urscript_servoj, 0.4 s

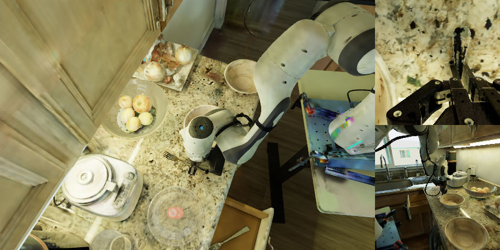R joints -5 44 21 -106 -27 147 47, 609 168 13, 0 0 -100, 25 97 0, 12. Camera 622 471 961, 3 -45 -89, -100 -8 0
servoj([-0.0942, 0.7739, 0.3658, -1.8444, -0.4720, 2.5729, 0.8158])
rq_move(220)

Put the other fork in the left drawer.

servoj([-0.1265, 0.5753, 0.4625, -1.9864, -0.4445, 2.5114, 0.7721])
rq_move(255)
